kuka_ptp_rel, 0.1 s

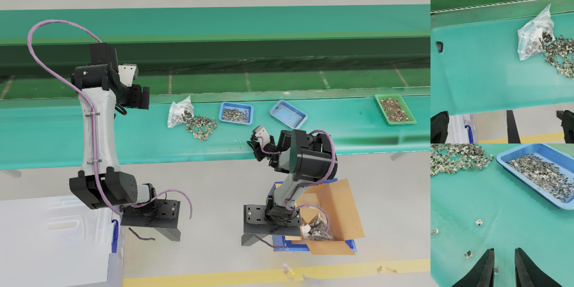R joints -7 95 15 39 -44 -34, 304 -152 40, 63 61 -48, 72 -70 4, 16. L joints 13 75 91 -78 5 11, 279 275 307, 48 1 -88, 0 -100 -2, 90. Camera -188 -9 894, 48 1 -87, 5 -100 2

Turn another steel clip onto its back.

R: PTP_REL {A1 -0.06, A2 0.76, A3 -0.05, A4 0.58, A5 -0.15, A6 0.06}
R: GRIP(15.1)
